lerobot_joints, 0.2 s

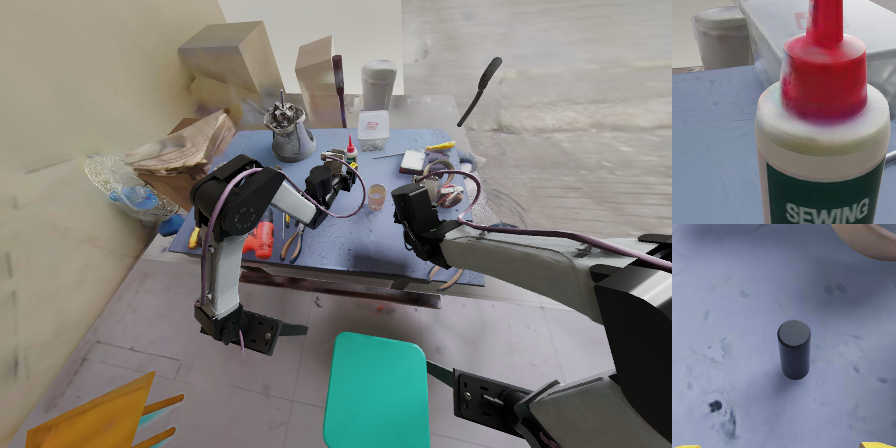R joints 40 110 57 9 33 29, 411 -87 75, 82 -3 -58, -5 -100 -2, 43. L joints -20 133 60 65 -12 -2, 539 143 80, 98 -15 -12, -15 -99 0, 52. Camera 60 -2 568, 45 21 -87, 23 -97 -12
{"right_j1.pos": 39.7, "right_j2.pos": 109.7, "right_j3.pos": 56.9, "right_j4.pos": 9.4, "right_j5.pos": 32.7, "right_j6.pos": 28.6, "right_grip.pos": 45, "left_j1.pos": -20.5, "left_j2.pos": 132.6, "left_j3.pos": 59.9, "left_j4.pos": 65.3, "left_j5.pos": -12.0, "left_j6.pos": -1.8, "left_grip.pos": 55}

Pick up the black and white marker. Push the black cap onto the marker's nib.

{"right_j1.pos": 40.4, "right_j2.pos": 111.1, "right_j3.pos": 58.4, "right_j4.pos": 6.9, "right_j5.pos": 36.3, "right_j6.pos": 30.8, "right_grip.pos": 46, "left_j1.pos": -23.4, "left_j2.pos": 123.5, "left_j3.pos": 56.4, "left_j4.pos": 54.9, "left_j5.pos": -20.3, "left_j6.pos": -13.1, "left_grip.pos": 38}
